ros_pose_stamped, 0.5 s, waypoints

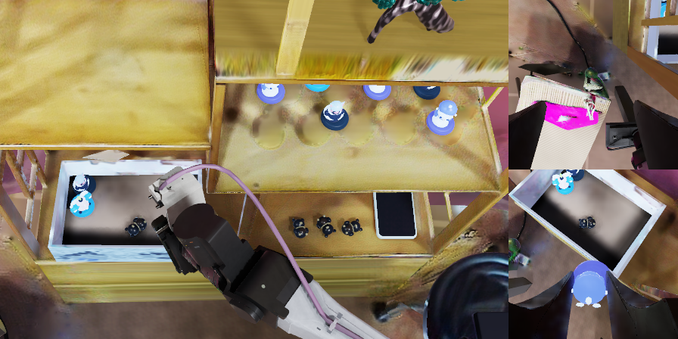R 232 17 233, 66 49 -57, 60 -80 1, 32. L 280 391 308, 45 -4 -89, -3 -100 3, 87. Camera -110 -6 1166, 43 -10 -90, -3 -100 9
right_pose: {position: {x: 0.2324, y: 0.0166, z: 0.2334}, orientation: {x: -0.839, y: -0.285, z: -0.440, w: 0.143}}
right_gripper: {position: 0.0315}
left_pose: {position: {x: 0.2798, y: 0.3907, z: 0.3079}, orientation: {x: 0.972, y: -0.010, z: 0.233, w: 0.016}}
left_gripper: {position: 0.0870}

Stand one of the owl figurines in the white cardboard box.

right_pose: {position: {x: 0.3298, y: 0.1663, z: 0.1224}, orientation: {x: -0.904, y: -0.232, z: -0.347, w: 0.089}}
right_gripper: {position: 0.0137}
left_pose: {position: {x: 0.2799, y: 0.3906, z: 0.3082}, orientation: {x: 0.972, y: -0.010, z: 0.234, w: 0.016}}
